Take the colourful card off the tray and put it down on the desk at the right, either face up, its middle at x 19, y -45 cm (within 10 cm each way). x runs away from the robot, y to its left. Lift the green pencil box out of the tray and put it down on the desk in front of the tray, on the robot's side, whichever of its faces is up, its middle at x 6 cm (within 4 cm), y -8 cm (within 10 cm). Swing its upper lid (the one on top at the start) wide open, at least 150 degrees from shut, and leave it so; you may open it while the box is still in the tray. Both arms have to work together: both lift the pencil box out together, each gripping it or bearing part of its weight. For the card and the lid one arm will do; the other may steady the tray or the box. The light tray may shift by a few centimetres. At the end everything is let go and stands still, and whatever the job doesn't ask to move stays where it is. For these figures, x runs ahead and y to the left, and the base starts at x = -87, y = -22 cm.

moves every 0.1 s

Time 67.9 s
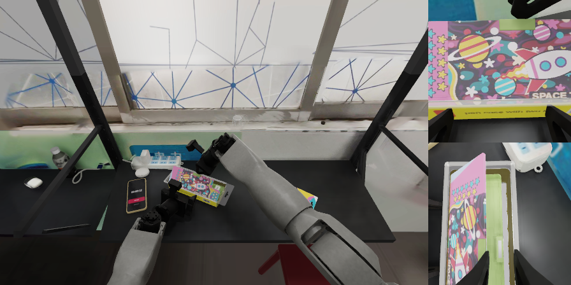C541 R482659396450583524543500590024e562617287 L471676381540537584590500457088e441649226 E500540

R496492488
R496493487
R498497490
R501499495
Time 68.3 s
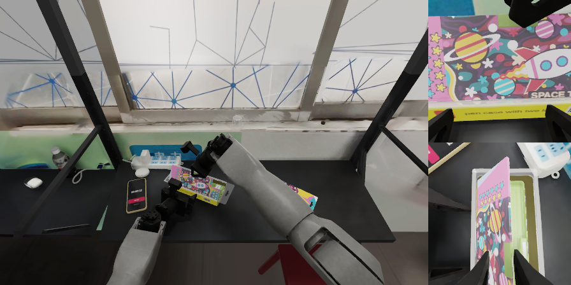C541 R478657389449583521541502591024e563620285 L472674381541535584590500457088e441649226 E500540

R505498501502502499500 L499504499
R505494503503502499500 L499505498
R505493504503502499500 L499505498
R507496506503502498500 L500504498
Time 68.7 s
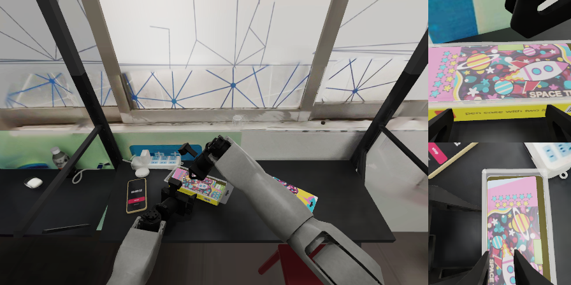C541 R476656386448583521541503591024e563621284 L472674381540536584590500457088e441649227 E500540

R508498508503502498500 L500503499
R509498510503502499500
R508498510503502499500
R508499509503502498500
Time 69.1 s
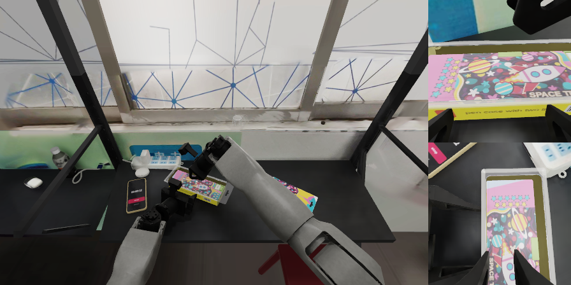C541 R477656387449583522542502591024e563621284 L471675381540536584590500457088e441649227 E500540

R506498507502501499500
R504499505
R502499503
hold
